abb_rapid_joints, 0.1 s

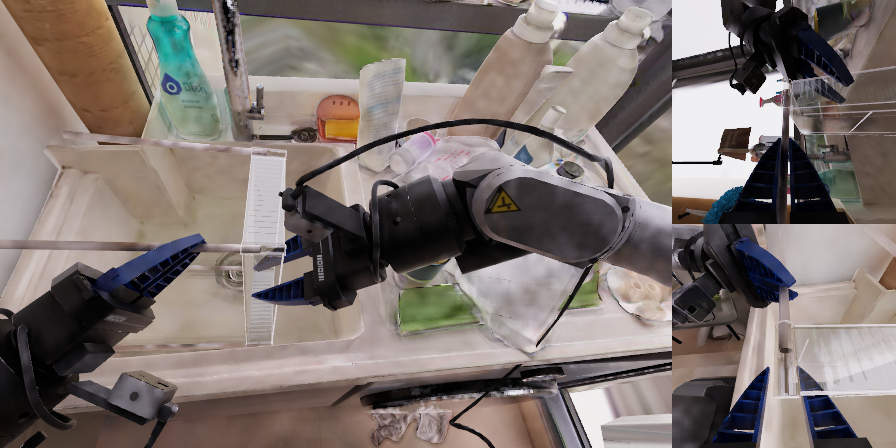R joints -46 -60 51 -120 82 -42 51, 282 35 116, -4 84 -55, 100 -1 -8, 34. L joints 29 38 -5 -130 -40 -33 119, 295 109 190, 64 -76 11, 16 -1 -99, 9. Camera 115 7 507, 53 -15 -83, -10 -99 12
T_ROB_R: MoveAbsJ [-45.9,-60.2,50.9,-120.2,81.5,-42.3,51.5], vmax, fine, tool0;
T_ROB_R: g_MoveTo 34.2;
T_ROB_L: MoveAbsJ [29.2,38.1,-5.2,-130.3,-39.8,-33.2,119.0], vmax, fine, tool0;
T_ROB_L: g_MoveTo 9.4;

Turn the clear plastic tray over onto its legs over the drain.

T_ROB_R: MoveAbsJ [-46.1,-60.1,51.0,-120.0,81.5,-42.2,51.4], vmax, fine, tool0;
T_ROB_R: g_MoveTo 28.8;
T_ROB_L: MoveAbsJ [29.5,38.4,-5.3,-130.1,-40.0,-33.2,118.9], vmax, fine, tool0;
T_ROB_L: g_MoveTo 4.3;
